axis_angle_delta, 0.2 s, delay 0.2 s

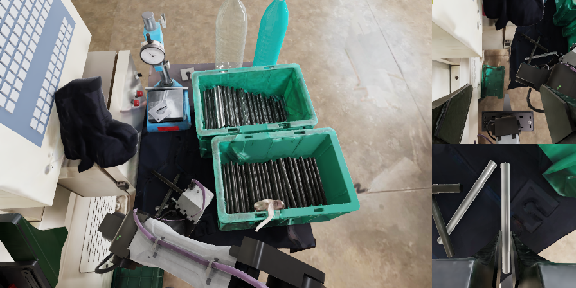R 207 63 37, 45 -38 -81, -66 -75 -2, 10. L 155 234 369, 81 -1 -59, -1 -100 0, 87. Camera 107 -10 706, 43 -2 -90, -5 -100 0

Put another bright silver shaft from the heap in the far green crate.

right position: 0.2 0.0 2.3; rotation: 0.88 -0.47 -0.01 3.7; gripper: 0.0
left position: 0.0 0.0 0.0; gripper: 8.7
